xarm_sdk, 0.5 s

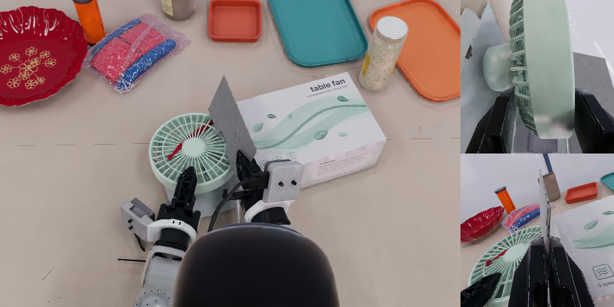R 358 10 128, 93 37 -1, 34 -87 -34, 2. L 348 92 65, 98 -12 -12, 11 -9 99, 41. Camera -60 14 815, 52 2 -85, 5 -100 1
right.set_servo_cartesian([358.3, 10.0, 128.0, -92.4, -69.8, -66.1])
right.set_gripper_position(22)
left.set_servo_cartesian([348.0, 92.5, 65.3, 97.2, -4.5, 82.3])
left.set_gripper_position(428)

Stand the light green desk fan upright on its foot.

right.set_servo_cartesian([356.0, -7.9, 128.0, -92.7, -70.0, -69.3])
right.set_gripper_position(0)
left.set_servo_cartesian([344.4, 91.7, 67.3, 96.6, -3.8, 78.5])
left.set_gripper_position(0)
